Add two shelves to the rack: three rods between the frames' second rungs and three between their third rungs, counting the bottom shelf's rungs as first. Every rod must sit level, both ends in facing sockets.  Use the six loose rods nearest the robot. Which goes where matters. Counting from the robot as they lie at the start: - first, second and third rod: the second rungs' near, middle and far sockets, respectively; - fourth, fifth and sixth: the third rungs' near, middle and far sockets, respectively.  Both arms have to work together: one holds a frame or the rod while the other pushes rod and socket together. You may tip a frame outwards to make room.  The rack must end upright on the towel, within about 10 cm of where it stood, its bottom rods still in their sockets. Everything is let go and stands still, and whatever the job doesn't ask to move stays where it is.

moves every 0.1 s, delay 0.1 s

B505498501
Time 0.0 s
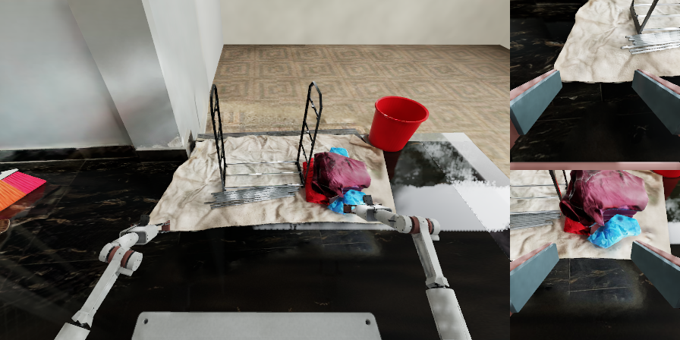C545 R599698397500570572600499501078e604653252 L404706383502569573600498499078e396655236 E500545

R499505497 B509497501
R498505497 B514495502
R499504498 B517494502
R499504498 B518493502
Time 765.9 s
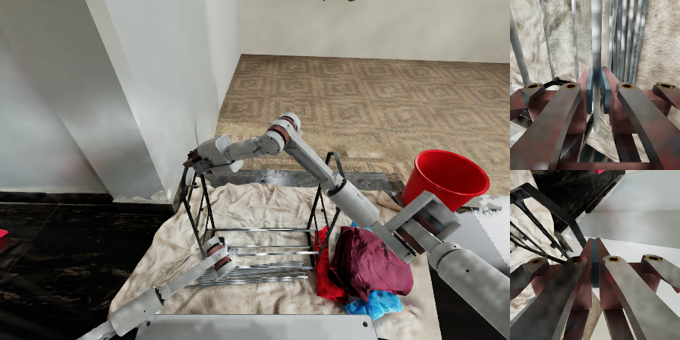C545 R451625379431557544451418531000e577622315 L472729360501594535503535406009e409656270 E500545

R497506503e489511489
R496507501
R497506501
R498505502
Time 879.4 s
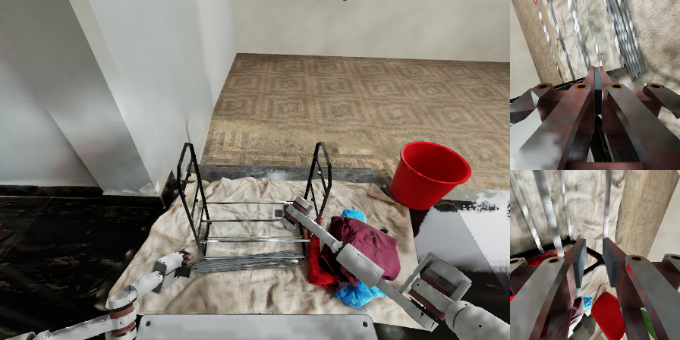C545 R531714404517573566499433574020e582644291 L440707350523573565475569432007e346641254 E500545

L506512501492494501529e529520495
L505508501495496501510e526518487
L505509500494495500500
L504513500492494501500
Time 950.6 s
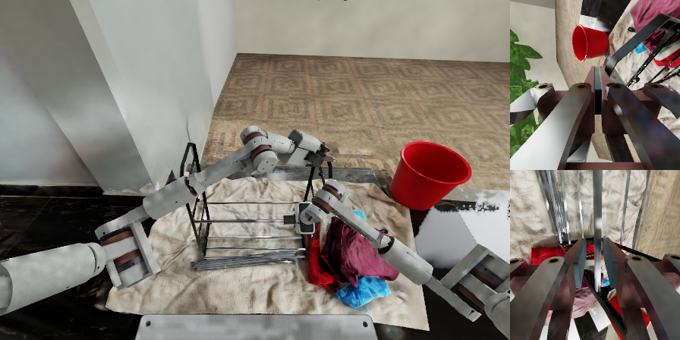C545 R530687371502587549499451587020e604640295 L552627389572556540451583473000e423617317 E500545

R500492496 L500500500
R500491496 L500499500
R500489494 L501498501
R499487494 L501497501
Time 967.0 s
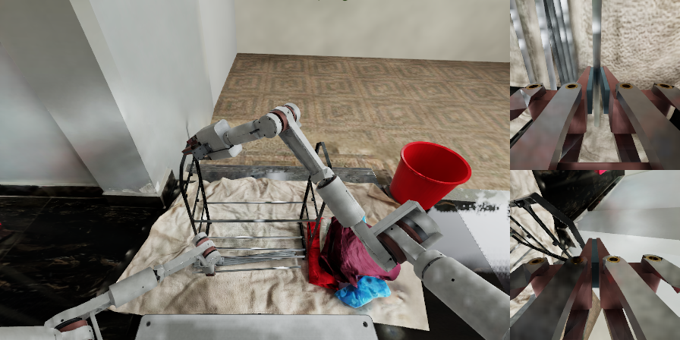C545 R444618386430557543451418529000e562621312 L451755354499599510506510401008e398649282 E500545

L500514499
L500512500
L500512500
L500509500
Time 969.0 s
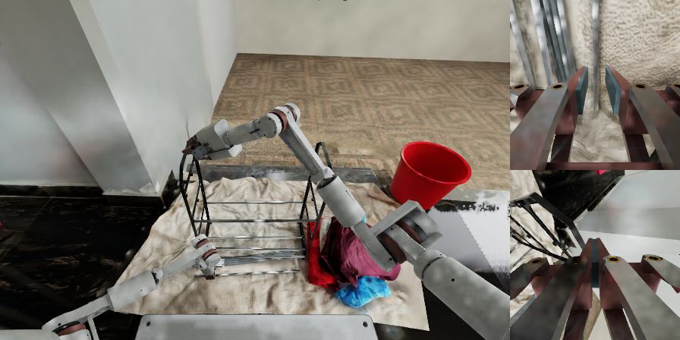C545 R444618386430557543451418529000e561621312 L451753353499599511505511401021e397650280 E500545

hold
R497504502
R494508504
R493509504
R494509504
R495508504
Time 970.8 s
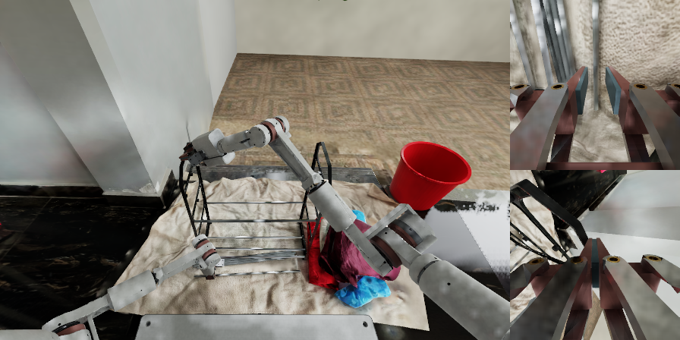C545 R439627390430557543452418529000e559622310 L451753353499599511505511401021e397650280 E500545

R501505500
R501503500
R502503499
R502505499
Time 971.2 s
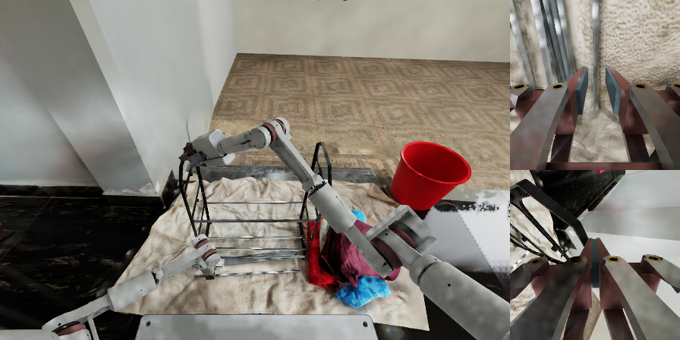C545 R439627389429556543452417529000e559623309 L451753353499599511505511401021e397650280 E500545

R502506499
R502506499
R502506499
R502505499
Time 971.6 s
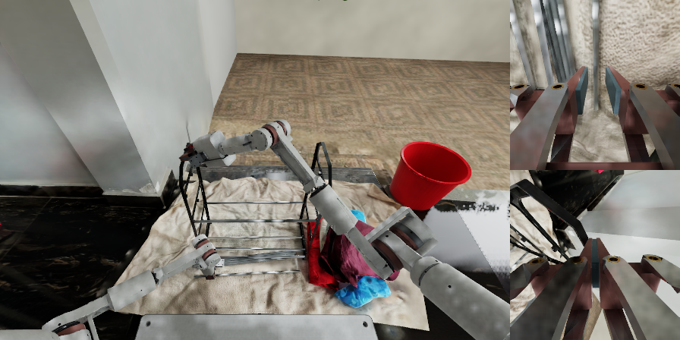C545 R439627389429555543453416529000e560623309 L451753353499599511505511401021e397650280 E500545

R502504499
R501504499
R501504500
R501504500
R501504499
R501504499
R501504499
R501504499
R501504500
R501504500
R501504499
R501504499
R501504500 L497501500500499499500e495500499
R501504500 L488504501500498496500e482499498
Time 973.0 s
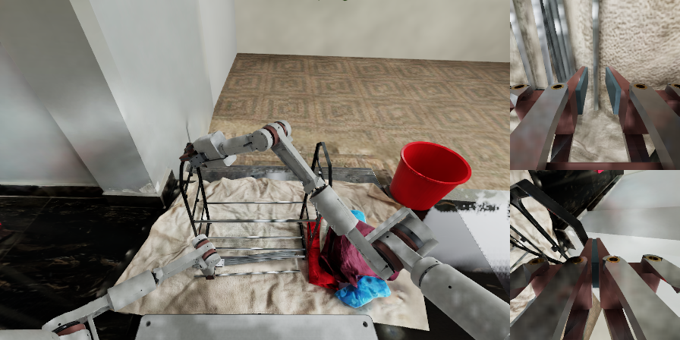C545 R439627389429555544453416529000e560624309 L450754353499599511506511401021e393650280 E500545

R501504499 L476506502501496492500e464498495
R501504499 L464506502502494490500e448495493
R501504500 L455502502503493488500e437489491
R501504500 L449494505503491486500e429482489
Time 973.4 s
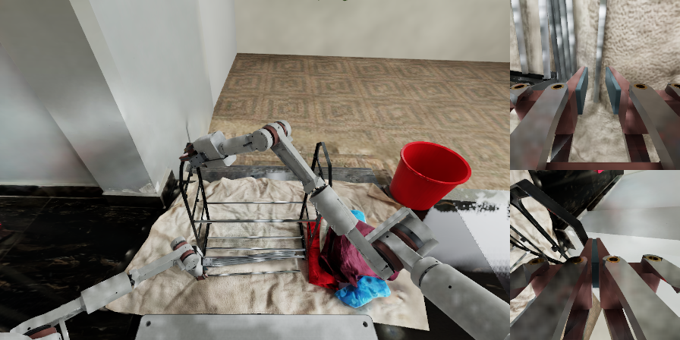C545 R439627389429555544453416529000e560624309 L439755354514598514516512402021e375646277 E500545

R501504499 L444486505503490486500e425474488
R501504499 L442475506505489486500e424465486
R501504500 L442466506505489486500e426458484
R501504499 L444460505504489486500e433453485
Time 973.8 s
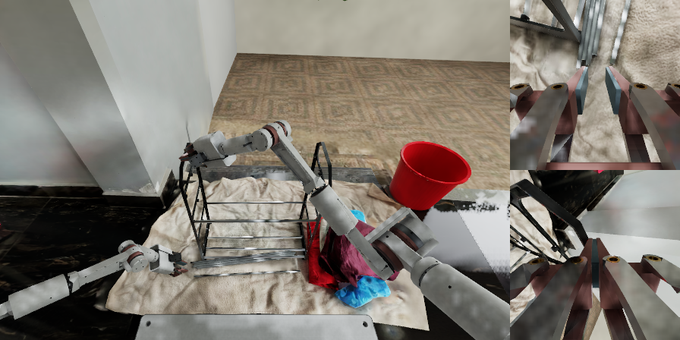C545 R439627389429555544453416529000e560624309 L417745357534591524535512407021e346633272 E500545

R501504499 L450455506505489488500e441450487
R501504500 L456456505504490490500e451451488
R501504499 L464461503503492492500e463457491
R502504499 L473469503503494494500e474466493
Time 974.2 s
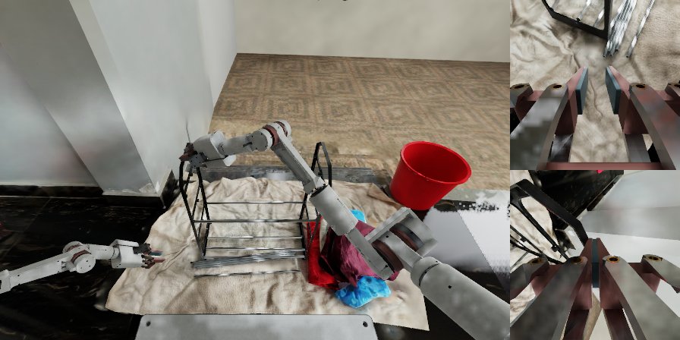C545 R439627389429555544453416529000e560624309 L400726360544582536550511414021e325616267 E500545

R502504500 L484481501501496497500e485480496
R501504500 L494493500e495492499
R501504499
R501504500
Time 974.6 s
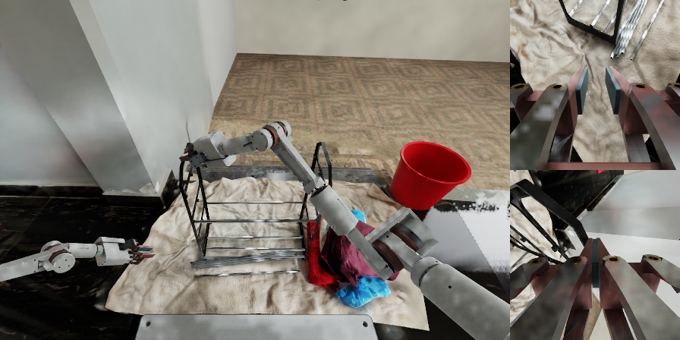C545 R439627389429555544453416528000e560624309 L396722360545581538553510416021e320609266 E500545

R501504500
R501504499
R501504499
R501504499
R501504500
R501504500
R501504499
R501504499
R502504499
R501504500
R501504500
R501504499
R501504499 L500502504e502502501
R501504499 L500506513501499499500e506507505
R501504499 L500509526502497498500e513514511
R501504500 L503512537501496498500e520520517
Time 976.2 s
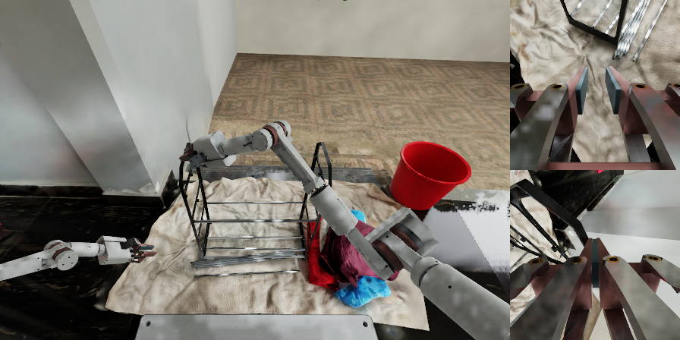C545 R439627389429555544453416528000e560624309 L396724365546580540555510417021e324613269 E500545

R501504500 L509514546501495497500e528524523
R501504499 L515512553502495495500e534524529
R501504499 L522509556503495493500e538522533
R501504500 L529505558503494492500e543519536
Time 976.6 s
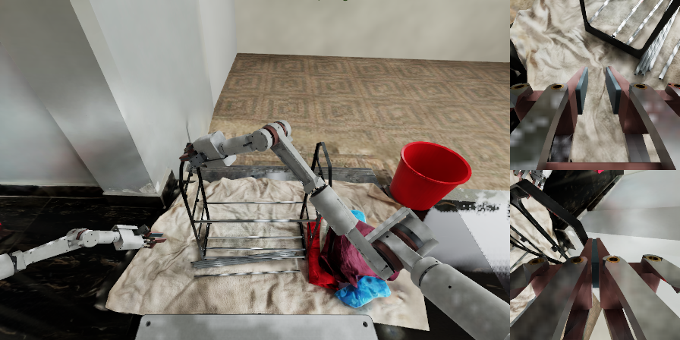C545 R439627389429555544453416528000e560624309 L401730385548576545561508421021e337621280 E500545

R502504500 L536501556502495492500e546515538
R502504499 L540496554502496492500e547510538
R501504499 L542492549502496492500e545505536
R501504499 L542489542502496493500e541501531
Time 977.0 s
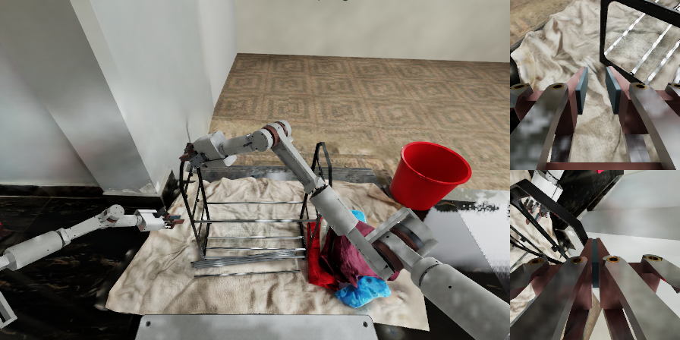C545 R439627389429555544453416528000e560624309 L417730408553568551567503426021e354626295 E500545

R501504500 L537489533502498494500e535498526
R501504500 L529491523502499496500e527497519
R501504499 L517493514501499497500e515498511
R501504499 L507497506e506499504
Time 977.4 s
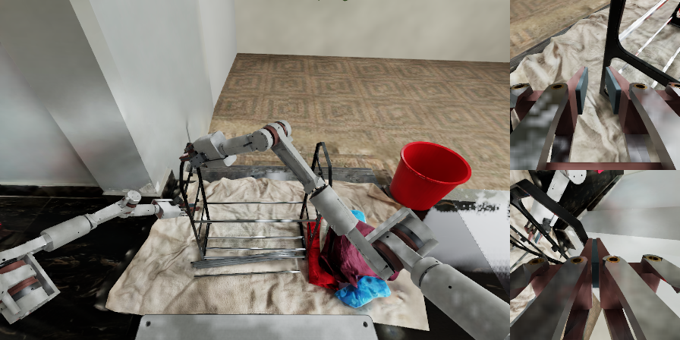C545 R439627389429555544453416529000e560624309 L429726418556563553569500427021e366626303 E500545

R501504500 L501500502
R501504500
R501504499
R501504499
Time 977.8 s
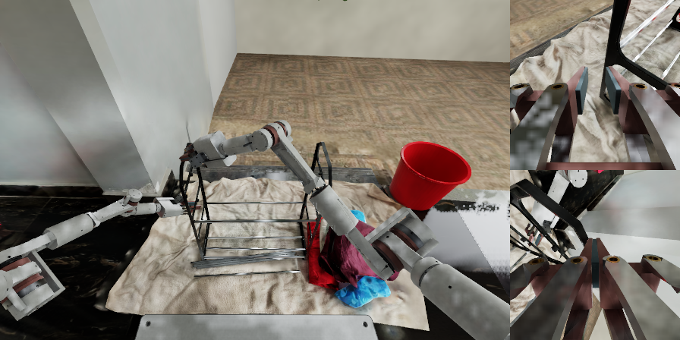C545 R439627389429555544453416529000e560624309 L429726418556563553569500427021e367626304 E500545

R501504500
R501504500
R501504499
R502504499
R501504499
R501504500
R501504500
R501504499
R501504499
R501504500 L500499500500500500479
R501504500 L500499500500500500479
R502504500 L500500500500500500489
R502504499
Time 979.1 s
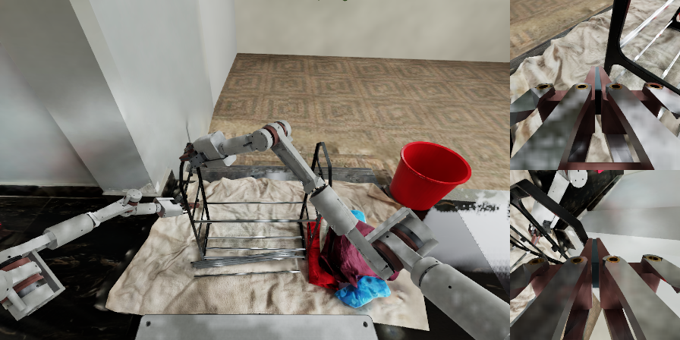C545 R439627389429555544453416529000e560624309 L429726418556563553569500427000e367626304 E500545

R501504499
R501504499
R501504500
R501504500
R501504499
R501504499
R501504499
R501504499
R501504500
R501504500
R501504499
R501504499
R501504500
R501504500
R501504499
R501504499 L502500500
R501504499 L503500500
R501504500 L504500500
R501504500 L504500500
R501504499 L503500500
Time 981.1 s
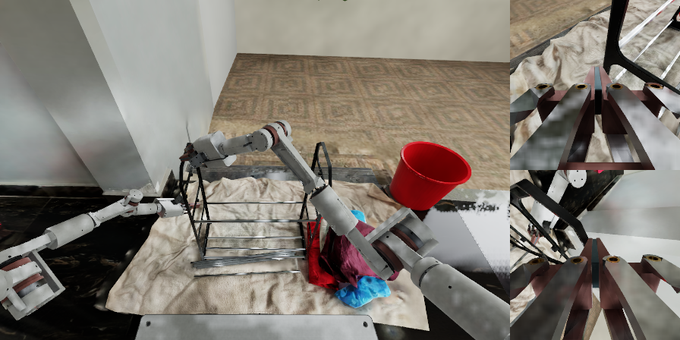C545 R439627389429555544453416529000e560624309 L430726418556563553569500427000e368626304 E500545

R501504499 L502500500
R501504499 L503500500
R501504499 L504500500
R501504500 L504500500
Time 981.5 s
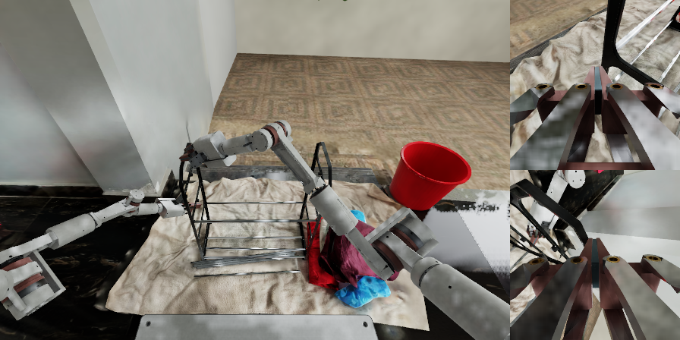C545 R439627389429555544453416528000e560624309 L431726418556563553569500427000e368626304 E500545

R501503500 L502500500
R502504499
R502504499
R501504500
R501504500
R501504499
R501504499
R501504500
R501504500
R501504499
R501504499
R501504499
R501504500
R501503500
R501504499 L502500499
R501504499 L504500500
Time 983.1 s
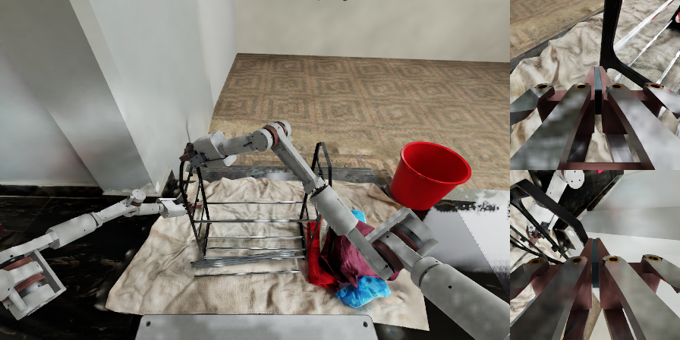C545 R439627389429555544453416528000e560624309 L432726418556563553569500427000e368626305 E500545

R501504500 L503500500
R501504500 L503500500
R501504499 L504500500
R501504499 L504500500
